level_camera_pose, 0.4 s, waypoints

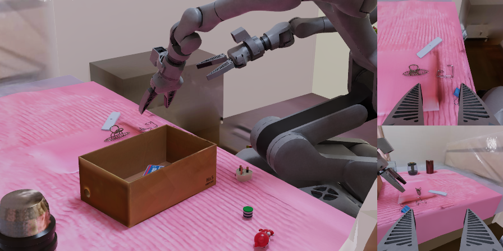R 58 671 2144, -90 37 -24, -27 -3 96, 119. L -116 715 1885, -32 84 44, 81 0 58, 90. Camera 833, 0 38 92, 100 0 0
R515668786410537476473497596119 L471679721468584544581500558090

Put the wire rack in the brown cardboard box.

L467695733470582548585500552091
